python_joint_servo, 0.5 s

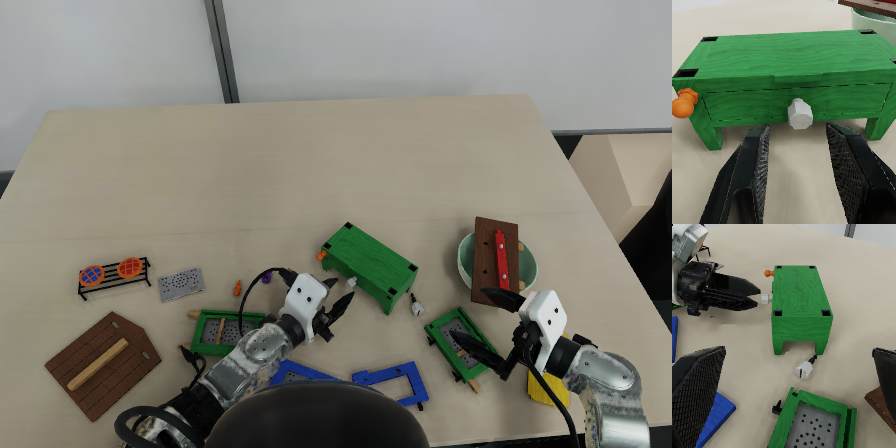R joints -7 -45 -19 -2 33 19 62, 301 -205 122, 65 73 -23, 75 -67 -1, 82. L joints -42 26 -46 20 -38 -1 -3, 383 -29 53, 71 -68 -17, -69 -72 -1, 32. Camera 19 2 671, 63 -3 -78, -2 -100 2
right.servo_j([-0.130, -0.783, -0.337, -0.032, 0.578, 0.328, 1.090])
right.gripper.move(0.082)
left.servo_j([-0.727, 0.449, -0.795, 0.355, -0.670, -0.011, -0.058])
left.gripper.move(0.032)

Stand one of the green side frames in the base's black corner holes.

left.servo_j([-0.778, 0.745, -0.814, 0.028, -0.784, 0.316, -0.132])
left.gripper.move(0.056)
